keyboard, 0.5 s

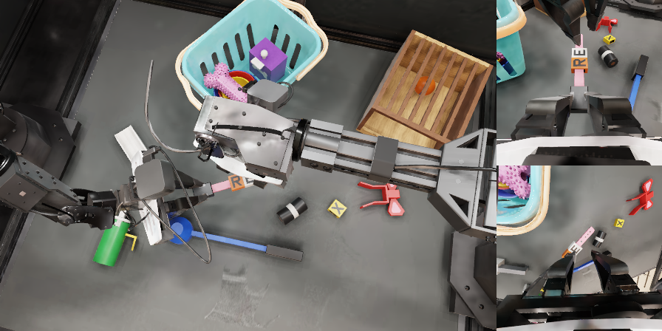R 6 593 161, 23 97 -2, 86 -21 -47, 39. L -90 628 141, 78 58 23, 28 -1 -96, 23. Camera 700, -1 96 29, 100 1 0

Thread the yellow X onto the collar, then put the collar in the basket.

R> d29 r2 s6 k9 q37 j9 L> x23
